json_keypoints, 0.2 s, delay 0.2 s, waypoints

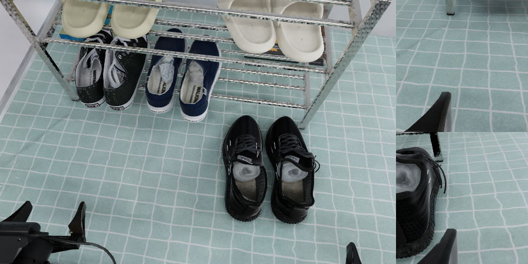R 171 -298 120, 93 -1 -37, -2 -100 -3, 100. L 170 330 113, 91 13 -40, 13 -99 -4, 100. Camera 83 28 690, 46 6 -89, 14 -99 0
{"right": {"points": [59.2, -297.1, 163.7, 172.4, -238.6, 121.9, 169.4, -358.1, 117.8]}, "left": {"points": [61.4, 313.9, 160.9, 177.6, 270.6, 110.1, 162.5, 389.2, 115.3]}}

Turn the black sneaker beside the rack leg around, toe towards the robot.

{"right": {"points": [66.9, -294.2, 190.0, 167.4, -234.8, 127.6, 176.1, -345.8, 135.9]}}
